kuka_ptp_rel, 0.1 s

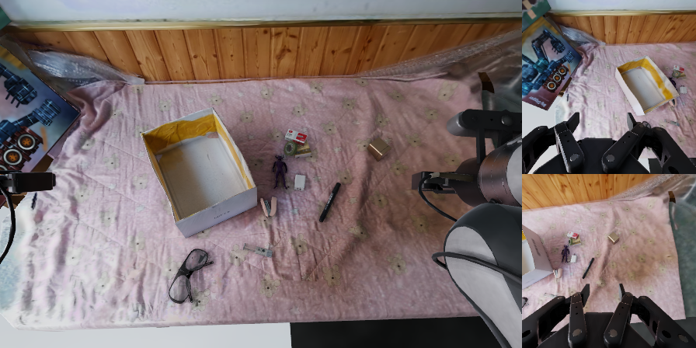R joints -2 -56 -7 -165 -5 132 0, 362 -347 332, 40 -1 -91, -8 -100 -3, 58. L joints 8 -64 5 -163 -1 128 11, 347 365 385, 49 0 -87, 0 -100 0, 89. Camera 110 -26 845, 48 0 -88, 0 -100 0

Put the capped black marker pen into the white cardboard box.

R: PTP_REL {A1 0.06, A2 2.69, A3 1.29, A4 -0.10, A5 0.24, A6 1.81, A7 1.97}
R: GRIP(38.1)
L: GRIP(89.2)
